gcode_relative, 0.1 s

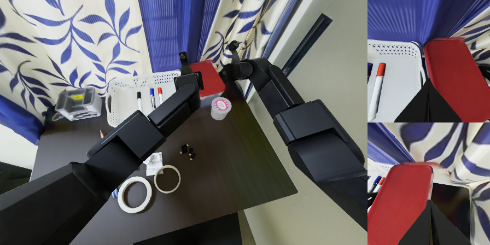R 727 -136 100, 57 46 -68, 48 -86 -18, 0. L 679 2 96, 72 -6 -69, 11 -98 19, 0. Base. Camera 220 24 553, 50 0 -86, 0 -100 0

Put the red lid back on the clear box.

T1 G91 G1 X-1.0 Y8.1 Z0.2 A0.1 B-0.2 C0.9 S0.9
T2 G91 G1 X-0.5 Y-3.3 Z1.3 A-0.3 B-0.2 C-0.4 S0.0
